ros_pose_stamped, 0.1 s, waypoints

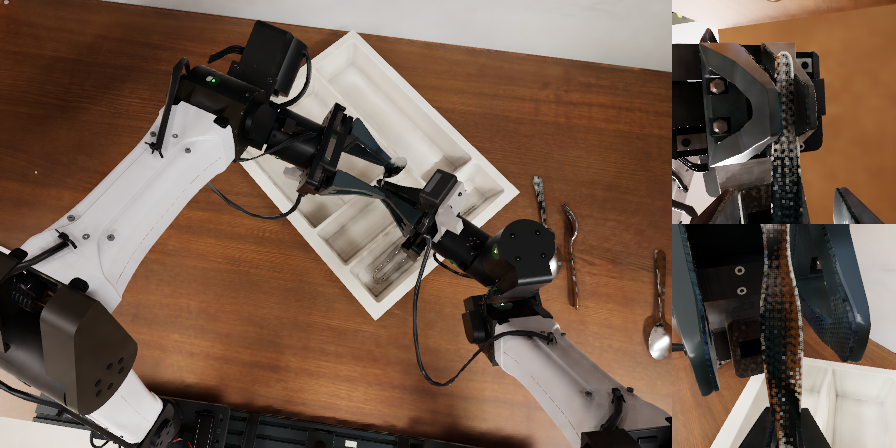R 355 -28 212, 48 88 -4, 88 -48 4, 9. L 354 -22 253, -16 -94 -30, 98 -19 7, 39. Camera 152 6 747, 26 4 -96, 15 -99 0
right_pose: {position: {x: 0.3545, y: -0.0285, z: 0.2119}, orientation: {x: -0.611, y: -0.380, z: -0.605, w: 0.342}}
right_gripper: {position: 0.0087}
left_pose: {position: {x: 0.3537, y: -0.0217, z: 0.2533}, orientation: {x: 0.636, y: 0.495, z: -0.437, w: 0.399}}
left_gripper: {position: 0.0390}

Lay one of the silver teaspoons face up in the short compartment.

right_pose: {position: {x: 0.3546, y: -0.0287, z: 0.2124}, orientation: {x: -0.612, y: -0.379, z: -0.604, w: 0.342}}
right_gripper: {position: 0.0000}
left_pose: {position: {x: 0.3568, y: -0.0152, z: 0.2553}, orientation: {x: 0.637, y: 0.496, z: -0.437, w: 0.398}}
left_gripper: {position: 0.0394}
